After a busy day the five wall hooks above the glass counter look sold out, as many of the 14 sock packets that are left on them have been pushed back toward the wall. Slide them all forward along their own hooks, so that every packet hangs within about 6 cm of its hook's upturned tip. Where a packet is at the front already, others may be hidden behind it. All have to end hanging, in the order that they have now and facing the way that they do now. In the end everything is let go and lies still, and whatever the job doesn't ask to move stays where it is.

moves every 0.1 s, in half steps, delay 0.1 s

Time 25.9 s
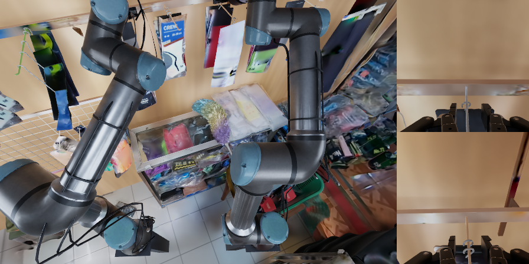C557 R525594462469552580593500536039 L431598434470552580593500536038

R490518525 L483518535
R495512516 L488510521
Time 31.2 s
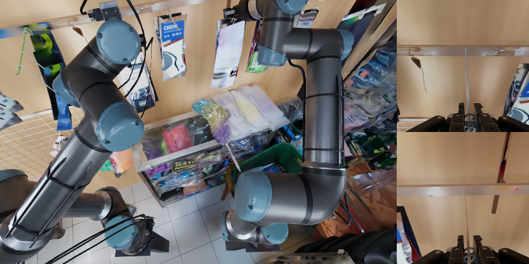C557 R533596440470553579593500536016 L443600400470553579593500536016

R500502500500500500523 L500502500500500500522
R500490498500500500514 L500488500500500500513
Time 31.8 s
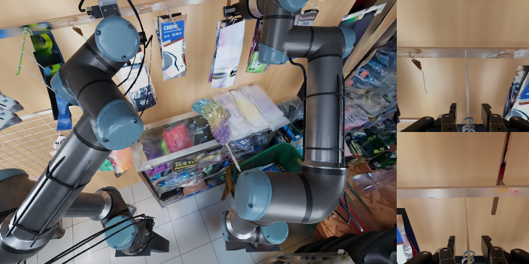C557 R533593440470553579593500536039 L444597401470553579593500536038

R594448527 L567430575
R634464538 L592438605
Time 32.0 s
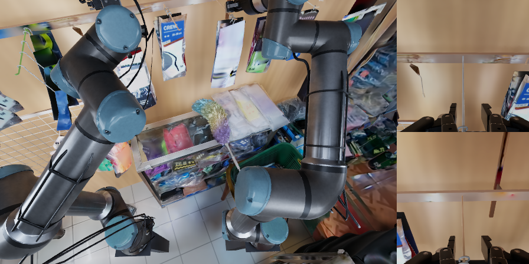C557 R536590441470553579593500536039 L446594403470553579593500536038

R663480548 L613446629
R680506558 L623464648
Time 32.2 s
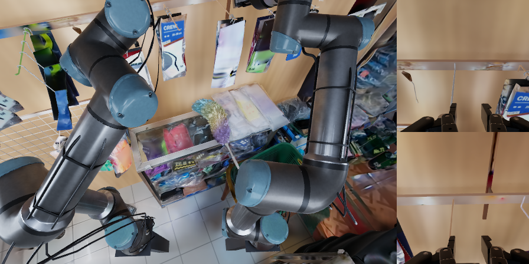C557 R545588444470553579593500536039 L452589410470553579593500536038

R690524564 L628480660
R677546569 L622500664
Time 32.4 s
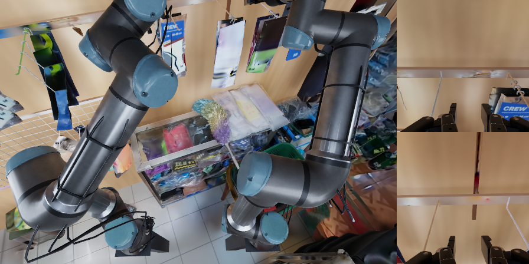C557 R553588447470553579593500536039 L458587417470553579593500536038

R663560572 L612516663
R627570576 L587534653
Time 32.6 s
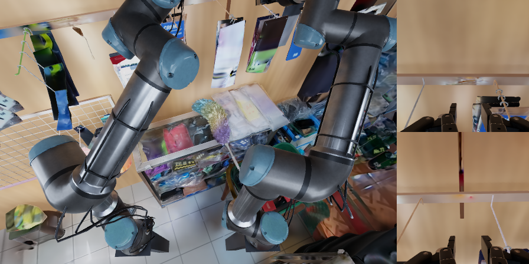C557 R567591452470553579593500536039 L467586429470553579593500536038

R594578577 L562548641
R555574574 L533556619
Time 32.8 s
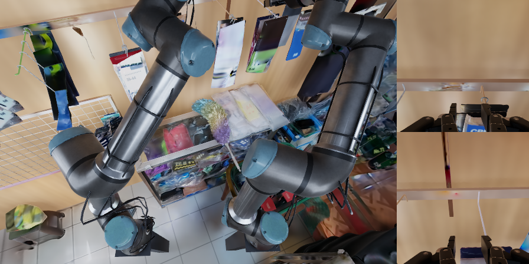C557 R573594455470553579593500536039 L472588436470553579593500536038

R525570570 L511558599
R508556557 L496550574
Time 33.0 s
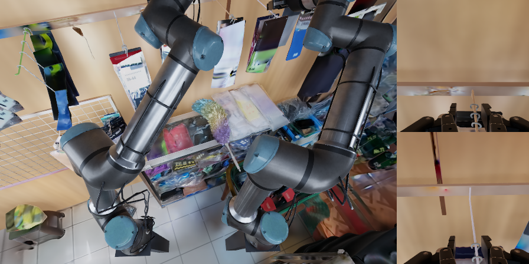C557 R577598460470553579593500536039 L474591443470553579593500536038

R497544546 L492542556
R494530532 L491530535
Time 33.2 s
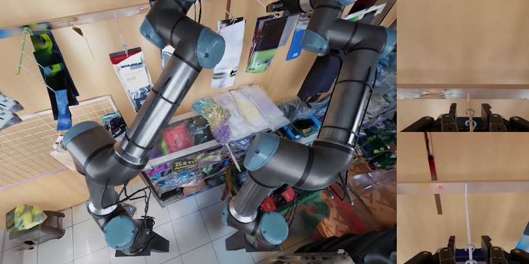C557 R577603464470553579593500536039 L474594449470553579593500536038

R495520520 L494520522
R497512510 L497514512
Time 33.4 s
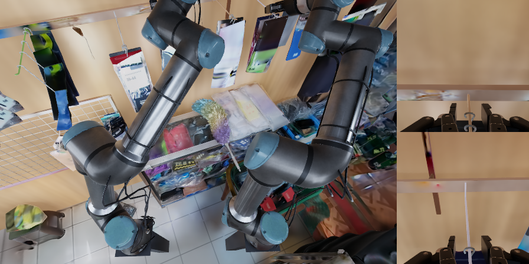C557 R577604466470553579593500536039 L473596451470553579593500536038

R500506506 L499508508
R500504502 L500506504
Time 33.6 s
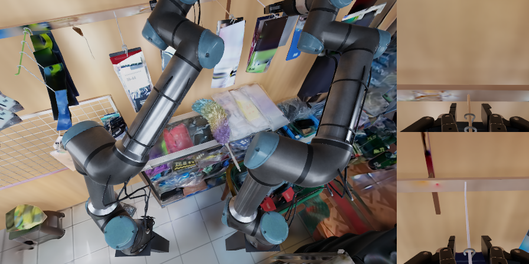C557 R577605466470553579593500536039 L473596452470553579593500536038

L500504504
hold
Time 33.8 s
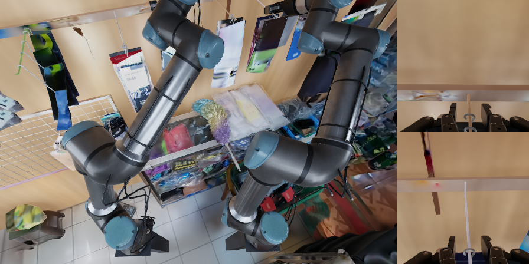C557 R577605466470553579593500536039 L473597452470553579593500536038

hold
hold
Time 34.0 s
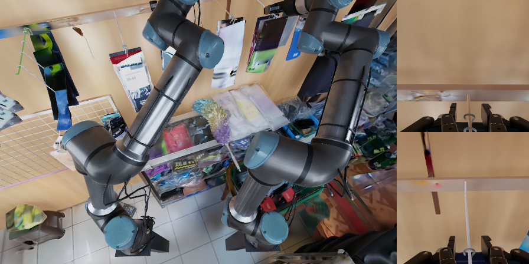C557 R577605466470553579593500536039 L473597452470553579593500536038

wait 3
R500502500 L500500500
R502504500 L498502502
R502504500500500500474 L500502502500500500474
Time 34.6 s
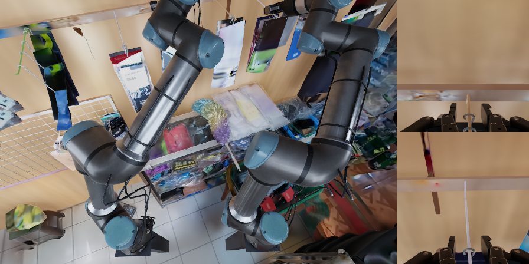C557 R577605467470553579593500536039 L473597452470553579593500536038

R500500500500500500474 L500500502500500500474
R500498498500500500474 L498500502500500500474
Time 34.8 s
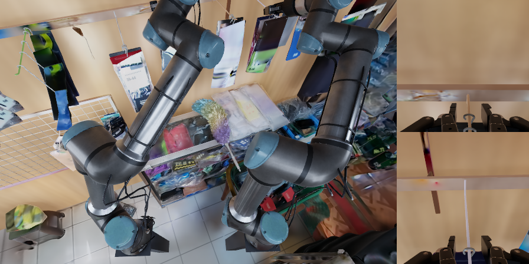C557 R577606467470553579593501536039 L473597452470553579593500536038

hold
R500496498500500500485 L500500500500500500485
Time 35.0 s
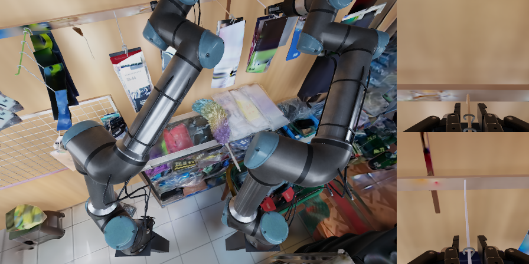C557 R577606467470553579593501536023 L473597452470553579593500536022

R500496498500500500495 L500500500500500500495
R503494492 L502496494500500500495
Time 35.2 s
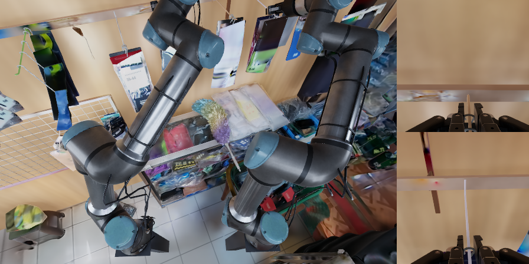C557 R577606467470553579593501536017 L473597452470553579593500536017

R505492486 L505494486500500500495
R510492477 L510494473
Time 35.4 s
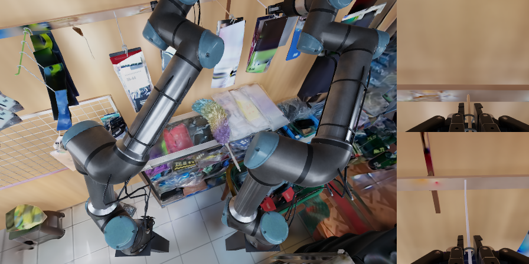C557 R577606466469553579593501536017 L473597452470553579593500536017

R512494471 L515494461
R512498471 L522494444
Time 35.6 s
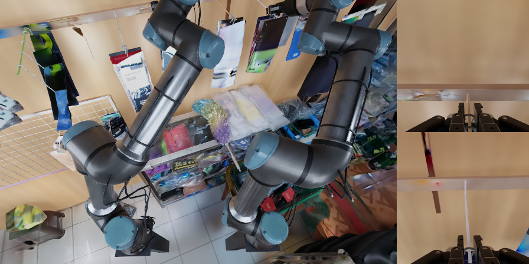C557 R577605465470553579593500536017 L474597451470553579593500536017

R512500473 L525496430
R509502481 L530498418
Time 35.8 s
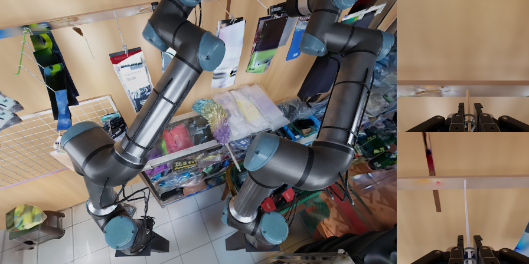C557 R578605463470553579593500536017 L475597448470553579593500536017

R507502486 L533498410
R505502492 L535498406
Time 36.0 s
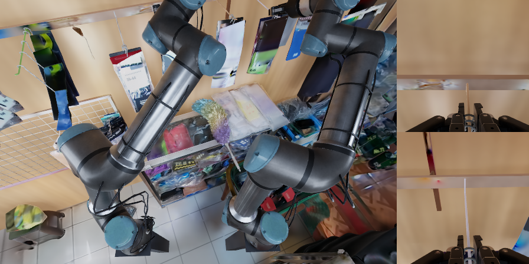C557 R579605462470553579593500536017 L477597443470553579593500536017

R502502496 L535498404
L535498410
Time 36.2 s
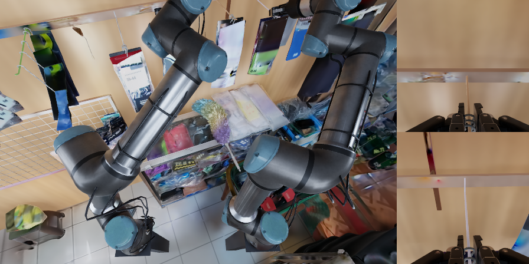C557 R579605461470553579593500536017 L479597439470553579593500536017

L532498416
L527498428
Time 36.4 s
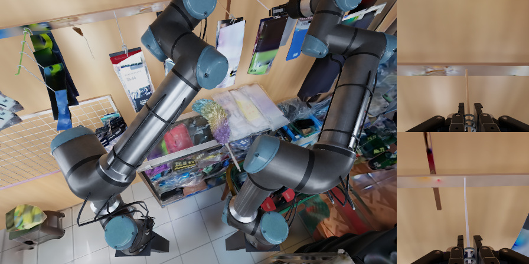C557 R579605461470553579593501536017 L481597433470553579593500536017

L523498436
L518498449
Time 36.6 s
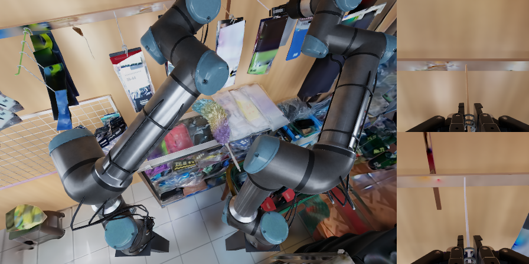C557 R579605461470553579593501536017 L483597428469553579593500536017

L513498461
L508498473
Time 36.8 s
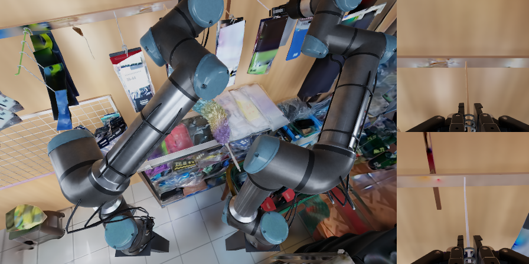C557 R579605461470553579593501536017 L484597425470553579593500536017

L505498482
L503498490
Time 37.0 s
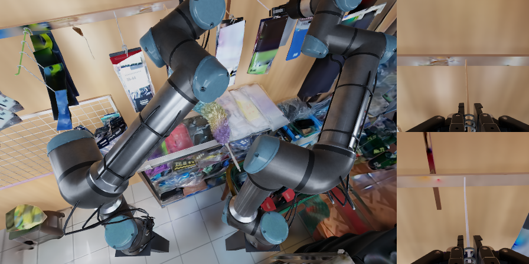C557 R579605461470553579593501536017 L484597424470553579593500536017

L500498494
L500498496
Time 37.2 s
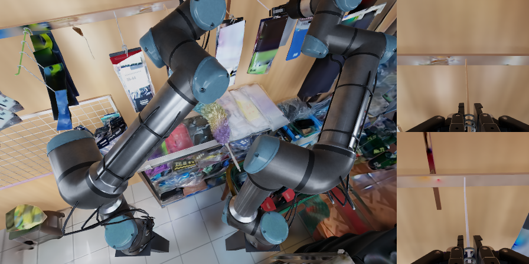C557 R579605461470553579593501536017 L485597423470553579593500536017

L500498496
hold
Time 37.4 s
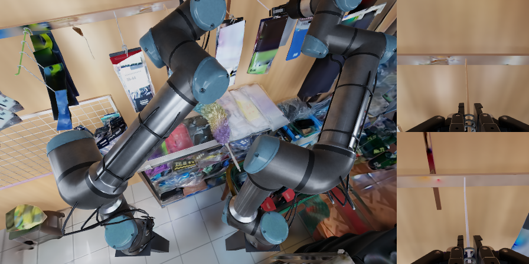C557 R579605461470553579593501536017 L485597423470553579593500536017

hold
hold
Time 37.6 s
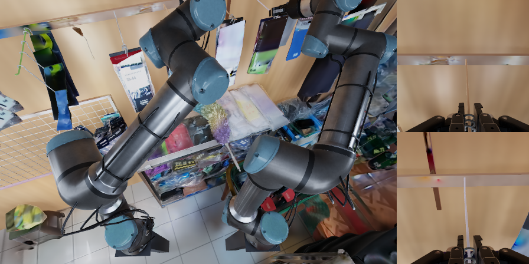C557 R579605461470553579593501536017 L485597423470553579593500536017

hold
hold
R500502500500500500522 L500502502500500500522
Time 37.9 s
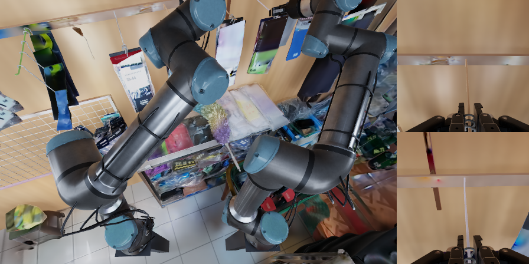C557 R579605461470553579593500536017 L485596423470553579593500536017

R500504500500500500522 L500504502500500500522
R500504500500500500522 L500502502500500500522
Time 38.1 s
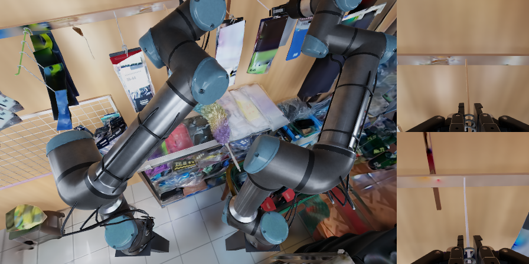C557 R579605461470553579593500536017 L485597423470553579593500536017

R500502500500500500522 L500502500500500500522
R503498488500500500514 L503494492500500500513
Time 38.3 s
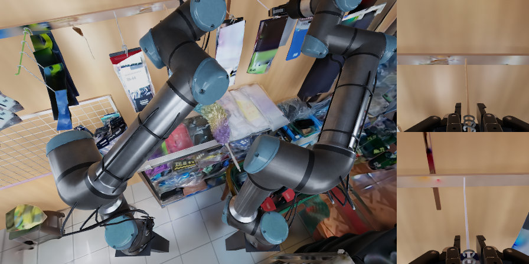C557 R579605461470553579593500536032 L485597423470553579593500536032

R508492477 L505488484
R518484451 L511474461
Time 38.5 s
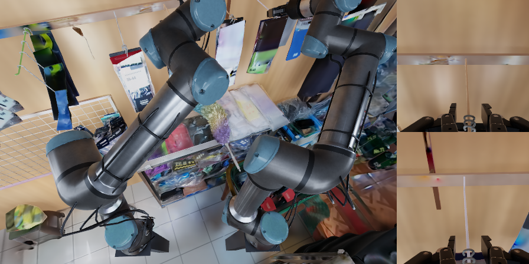C557 R579605461470553579593500536039 L485597422470553579593500536038

R527476430 L519464439
R530474424 L521460403
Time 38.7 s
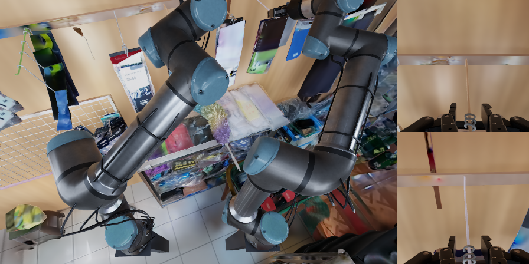C557 R580605459470553579593500536039 L485595421470553579593500536038

R530474422 L520458373
R535488436500498502500 L509466352
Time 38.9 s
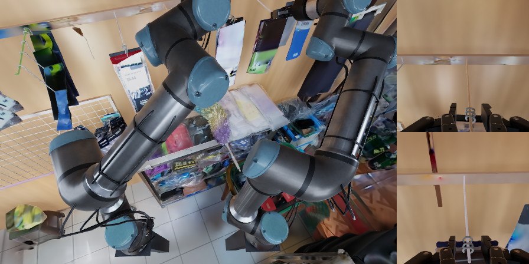C557 R582603453470553579593500536039 L487593414470553579593500536038

R542502451500498506500 L494472341
R558532470497494516500 L481482350
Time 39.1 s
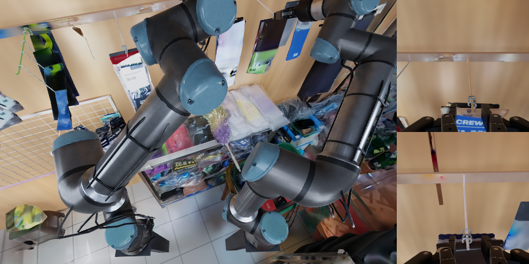C557 R584602450469553579593501536039 L488591407470553579593500536038

R575560488496490526500 L472490362
R590592503497484544500 L469494383
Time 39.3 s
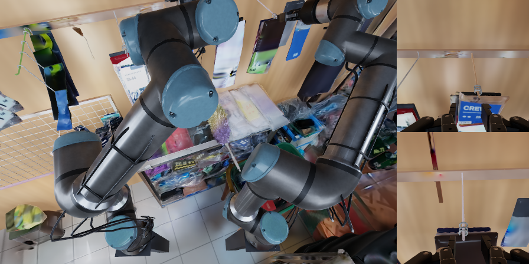C557 R588604448466553578593504537039 L486589395470553579593500536038

R601616512498480560500 L467498401
R605624518502478580500 L471500426
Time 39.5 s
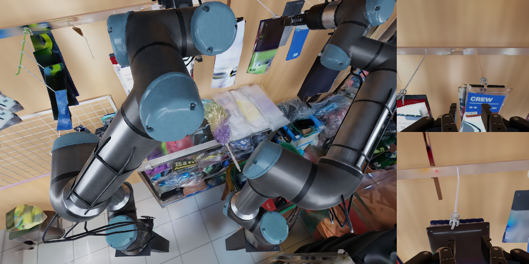C557 R593610448459550576590513541039 L485589388470553579593500536038

R605624520507478595500 L476500444
R603606520514482607500 L485500463
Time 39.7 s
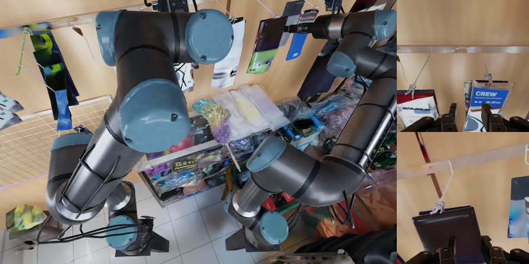C557 R599618450447542574585528545039 L483589384470553579593500536038

R601588520519488616500 L490500477
R605566522525494620500 L495500488
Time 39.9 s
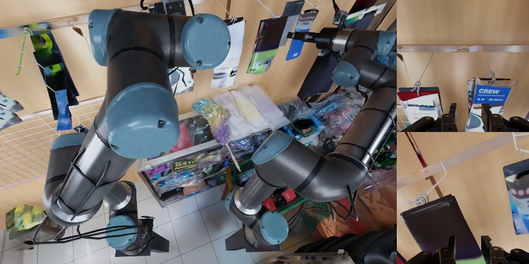C557 R603624450438531572577541549039 L482589383470553579593500536038

R611552522527500622500 L498500494
R620542527529508623500
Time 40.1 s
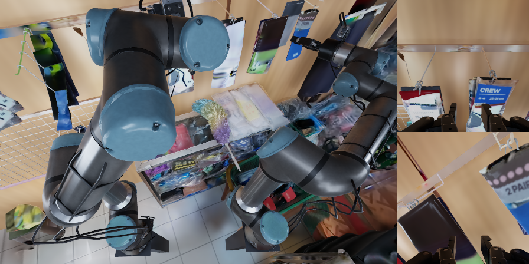C557 R609629452430506572560560553039 L482589382470553579593500536038

R630540530527514622500
R640546535527520620505
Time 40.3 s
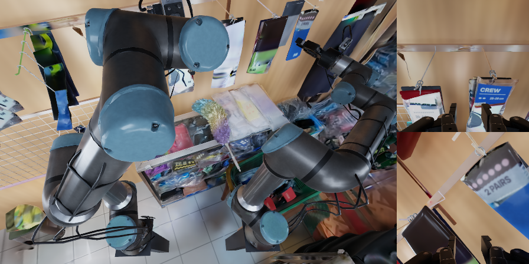C557 R614631453431489572548568556039 L482589382470553579593500536038

R645554539525524618505
R649570545522530614507
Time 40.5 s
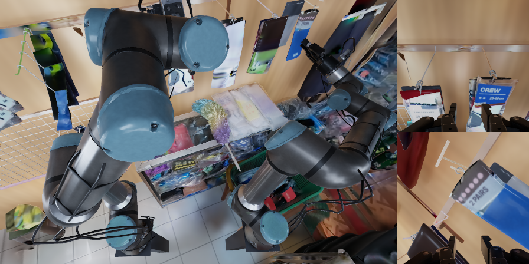C557 R622633455439469573531575559039 L482589381470553579593500536038

R647584551520532612507
R642604557516536607506
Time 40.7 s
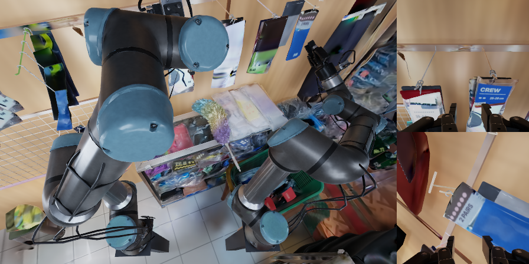C557 R633637458457448574512578562044 L482589381470553579593500536038

R636620562514538603500
R619640571513540599505
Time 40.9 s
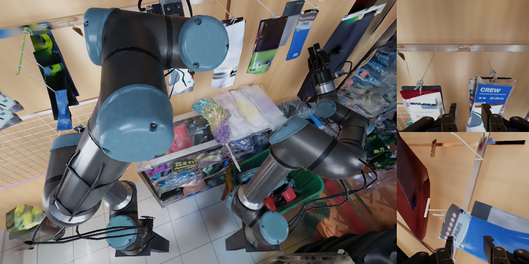C557 R639641461470440574502577564045 L482589381470553579593500536038

R604654580511540595500
R573664592513540589505
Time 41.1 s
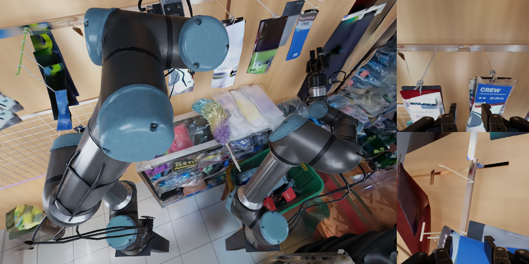C557 R646649465490433574491575566047 L482589381470553579593500536038

R549670602514540585500
R507656617520536578500
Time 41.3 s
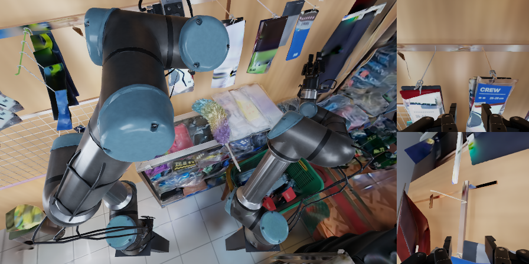C557 R653660472514431571481569570050 L482589381470553579593500536038

R474644626527532572500
R432616633537524563500
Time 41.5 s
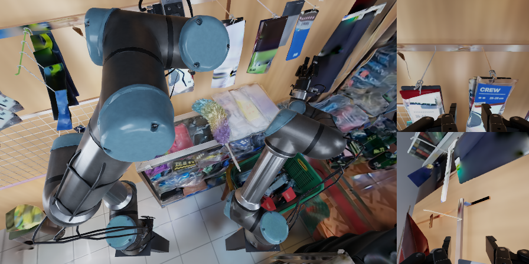C557 R653667477526431568477564573051 L482589381470553579593500536038

R399592637546518556500
R376560627555510546500
